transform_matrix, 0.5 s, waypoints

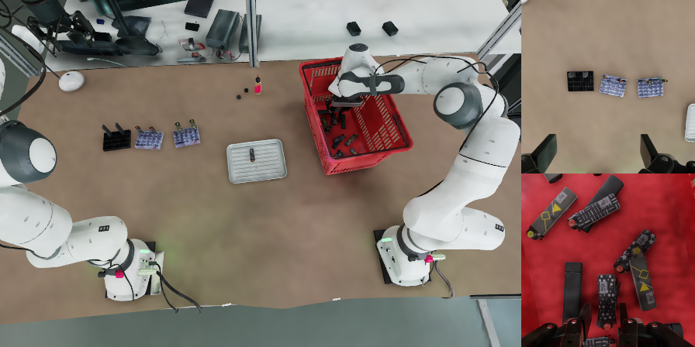R 613 -364 39, -15 5 -99, 5 100 5, 35. L 556 552 531, -1 -1 -100, 10 -99 1, 88. Camera -175 15 1166, 41 -1 -91, -5 -100 -1
right matrix: -0.987 0.051 -0.150 0.613 0.044 0.998 0.053 -0.364 0.153 0.045 -0.987 0.039; gripper: 0.035
left matrix: 0.994 0.105 -0.010 0.556 0.104 -0.994 -0.013 0.552 -0.011 0.011 -1.000 0.531; gripper: 0.088

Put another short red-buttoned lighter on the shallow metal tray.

right matrix: -0.987 0.045 -0.155 0.610 0.038 0.998 0.046 -0.361 0.157 0.040 -0.987 0.029
